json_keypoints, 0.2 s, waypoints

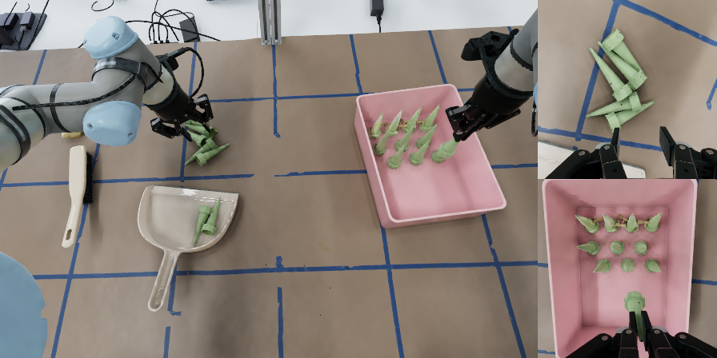R 534 -374 195, 0 4 -100, 10 -99 -4, 10. L 622 177 109, 5 -22 -97, 31 -92 23, 48. Camera 177 -14 797, 42 3 -91, -2 -100 -5
{"right": {"points": [534.0, -378.8, 315.2, 532.8, -359.5, 195.8, 535.7, -389.2, 194.7]}, "left": {"points": [615.9, 204.0, 225.6, 632.1, 145.8, 116.4, 611.1, 208.5, 101.0]}}

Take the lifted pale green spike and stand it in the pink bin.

{"right": {"points": [534.6, -389.4, 315.3, 533.9, -380.2, 195.3, 535.9, -400.1, 195.4]}, "left": {"points": [634.6, 222.7, 213.2, 666.7, 189.5, 97.4, 617.6, 235.7, 90.4]}}
